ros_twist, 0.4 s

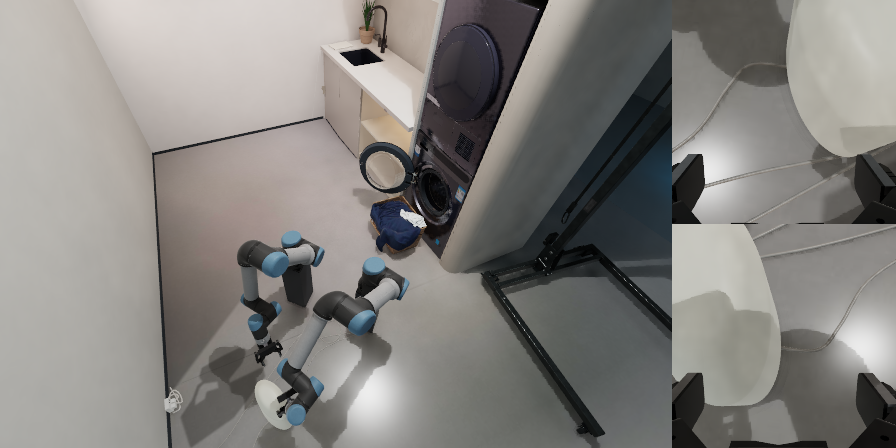R -702 -75 332, 24 33 -91, 80 -60 -1, 85. L -552 116 326, -24 -32 -92, -80 61 0, 85. Camera -968 -424 2073, 62 25 -74, 38 -93 0

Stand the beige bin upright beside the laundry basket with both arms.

right_twist: {linear: {x: -0.031, y: 0.002, z: -0.025}, angular: {x: -0.01, y: 0.01, z: 0.12}}
right_gripper: {position: 0.085}
left_twist: {linear: {x: -0.048, y: 0.030, z: -0.026}, angular: {x: 0.00, y: -0.01, z: 0.12}}
left_gripper: {position: 0.085}
